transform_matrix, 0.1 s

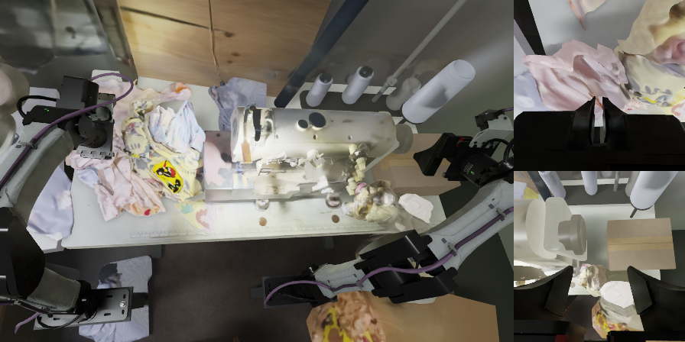R 272 -557 309, 83 -1 -55, -2 -100 -1, 87. L 361 238 118, 36 -3 -93, -8 -100 0, 10. Camera 3 -3 852, 38 -19 -90, -8 -98 17
right matrix: 0.553 -0.019 0.833 0.272 -0.020 -1.000 -0.010 -0.557 0.833 -0.011 -0.553 0.309; gripper: 0.087
left matrix: 0.927 -0.082 0.365 0.361 -0.075 -0.997 -0.034 0.238 0.366 0.005 -0.931 0.118; gripper: 0.010

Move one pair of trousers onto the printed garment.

right matrix: 0.552 -0.019 0.833 0.272 -0.020 -1.000 -0.009 -0.557 0.833 -0.011 -0.553 0.309
left matrix: 0.925 -0.083 0.372 0.365 -0.076 -0.997 -0.034 0.239 0.374 0.004 -0.928 0.126; gripper: 0.000
